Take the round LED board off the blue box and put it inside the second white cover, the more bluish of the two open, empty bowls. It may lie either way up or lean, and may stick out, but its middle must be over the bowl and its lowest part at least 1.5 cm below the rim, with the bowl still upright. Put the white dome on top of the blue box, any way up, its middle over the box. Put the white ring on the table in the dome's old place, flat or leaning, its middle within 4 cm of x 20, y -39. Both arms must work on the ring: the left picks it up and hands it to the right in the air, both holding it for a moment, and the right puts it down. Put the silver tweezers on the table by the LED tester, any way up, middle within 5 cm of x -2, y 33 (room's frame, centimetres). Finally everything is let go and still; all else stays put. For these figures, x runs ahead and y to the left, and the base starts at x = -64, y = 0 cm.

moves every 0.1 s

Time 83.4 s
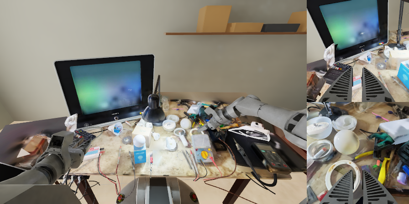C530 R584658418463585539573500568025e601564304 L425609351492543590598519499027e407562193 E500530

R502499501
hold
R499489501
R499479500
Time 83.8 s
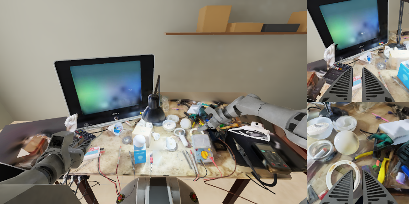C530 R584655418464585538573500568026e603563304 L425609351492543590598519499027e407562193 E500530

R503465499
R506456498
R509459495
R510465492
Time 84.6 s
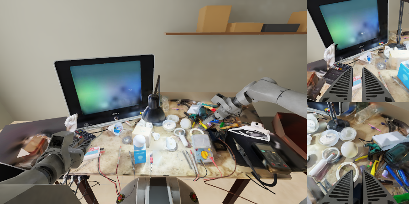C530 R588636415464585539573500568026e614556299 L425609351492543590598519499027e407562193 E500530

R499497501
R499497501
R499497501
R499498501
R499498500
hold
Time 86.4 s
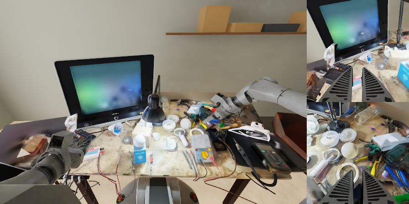C530 R588635415464585539573500568026e614556299 L425609351492543590598519499027e407562193 E500530

done
